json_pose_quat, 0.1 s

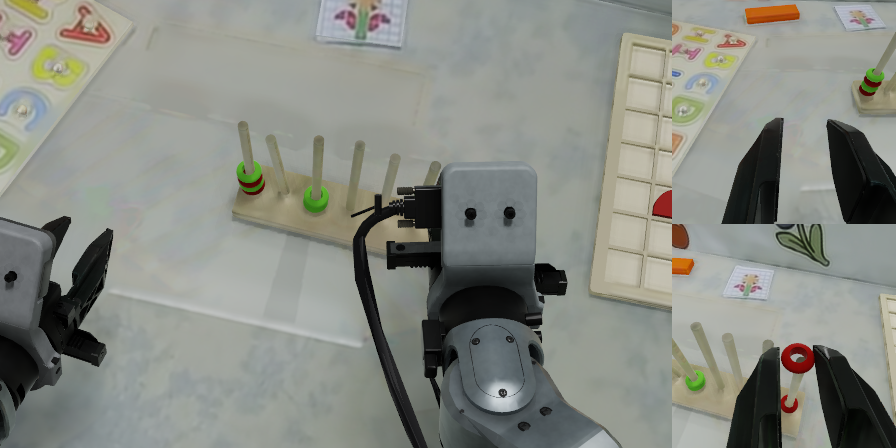R 375 -44 124, 88 22 -42, 25 -97 1, 17. L 294 195 86, 91 -7 -41, -7 -100 0, 25. Camera 117 -24 711, 34 9 -94, 24 -97 0
{"right": {"position": [0.375, -0.044, 0.124], "rotation": [0.065, -0.835, -0.108, -0.536], "gripper": 0.017}, "left": {"position": [0.294, 0.195, 0.086], "rotation": [0.019, 0.839, -0.032, 0.543], "gripper": 0.025}}

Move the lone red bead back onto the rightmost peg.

{"right": {"position": [0.376, -0.049, 0.124], "rotation": [0.062, -0.834, -0.104, -0.538], "gripper": 0.004}, "left": {"position": [0.294, 0.194, 0.086], "gripper": 0.024}}
